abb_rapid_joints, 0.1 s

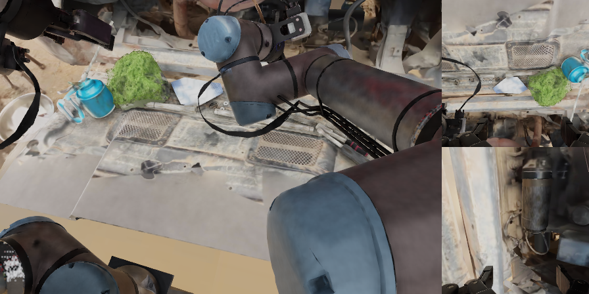R joints 123 -56 90 -154 -130 121, 652 64 178, 66 -35 -67, 71 -1 70, 79. L joints 72 -126 112 -102 -81 -15, 377 366 423, 46 1 -89, 1 100 2, 87. Camera 75 3 765, 41 24 -88, 27 -95 -13
T_ROB_R: MoveAbsJ [122.8,-55.6,90.4,-154.4,-130.0,120.8], vmax, fine, tool0;
T_ROB_R: g_MoveTo 79.0;
T_ROB_L: MoveAbsJ [72.0,-125.7,112.4,-102.4,-80.9,-15.0], vmax, fine, tool0;
T_ROB_L: g_MoveTo 87.3;

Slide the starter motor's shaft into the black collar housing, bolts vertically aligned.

Stop;
